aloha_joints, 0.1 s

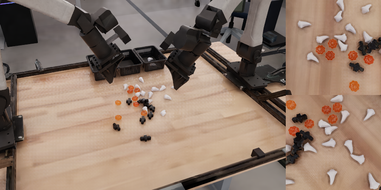R joints 17 91 52 -29 25 47, -16 -143 75, 36 42 -84, 75 -66 0, 42. L joints 9 99 66 -29 6 10, 82 95 96, 2 -48 -88, -100 -4 0, 38. Camera -727 264 595, 77 -29 -57, -35 -94 0
[0.149, 1.723, 1.149, -0.505, 0.099, 0.183, 0.52, 0.294, 1.585, 0.909, -0.507, 0.444, 0.818, 0.56]

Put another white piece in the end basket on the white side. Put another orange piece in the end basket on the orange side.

[0.022, 1.611, 0.952, -0.344, 0.011, 0.016, 0.53, 0.294, 1.584, 0.909, -0.507, 0.444, 0.818, 0.58]
